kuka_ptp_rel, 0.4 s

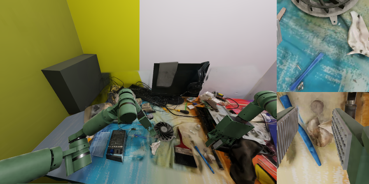R joints 161 -35 38 114 97 -107 -109, 370 -423 73, -3 18 -98, -23 -96 -17, 35. L joints -134 -119 150 -87 -26 103 -13, 456 -82 100, 17 -39 -91, -92 -40 0, 84. Torso joints 25. Base. Camera 110 -1 620, 83 0 -56, 0 -100 0

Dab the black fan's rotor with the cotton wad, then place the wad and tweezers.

R: PTP_REL {A1 0.23, A2 -0.56, A3 3.91, A4 -1.48, A5 2.16, A6 -2.67, A7 -0.16}
R: GRIP(36.5)
L: GRIP(85.2)
